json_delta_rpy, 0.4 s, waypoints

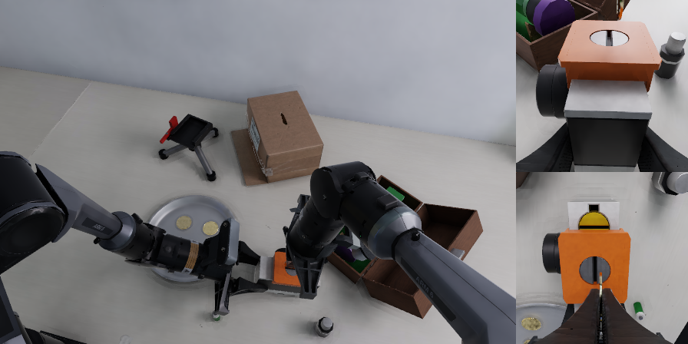R 240 -68 136, -5 18 -98, -98 -20 2, 1. L 234 -10 50, 18 -85 -49, -98 -21 1, 42. Camera 1 -67 688, 58 15 -80, 25 -97 0

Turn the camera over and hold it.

{"right": {"position": {"x": 2.4, "y": -0.3, "z": -9.3}, "rotation": {"roll": 0.3, "pitch": -0.6, "yaw": -0.3}, "grip": 0.00}, "left": {"position": {"x": -0.2, "y": 0.0, "z": 0.0}, "grip": 0.00}}
